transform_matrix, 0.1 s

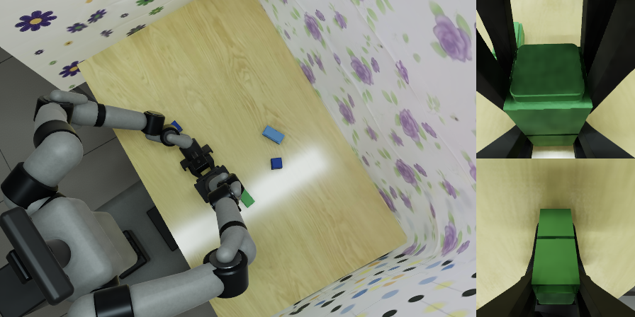R 314 5 72, -1 37 -93, -100 0 1, 31. L 313 7 18, 0 -89 -46, -100 1 0, 31. Camera 321 -143 1512, 6 10 -99, 82 -57 0
right matrix: -0.001 -1.000 -0.011 0.314 -0.931 -0.003 0.366 0.005 -0.366 0.011 -0.931 0.072; gripper: 0.031
left matrix: -0.005 -1.000 -0.004 0.313 -0.461 0.006 -0.887 0.007 0.887 -0.003 -0.461 0.018; gripper: 0.031

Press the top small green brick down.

right matrix: -0.005 -1.000 -0.017 0.310 -0.933 -0.002 0.359 0.000 -0.359 0.017 -0.933 0.064; gripper: 0.019
left matrix: -0.004 -1.000 -0.005 0.312 -0.459 0.006 -0.888 0.007 0.888 -0.002 -0.459 0.016; gripper: 0.019
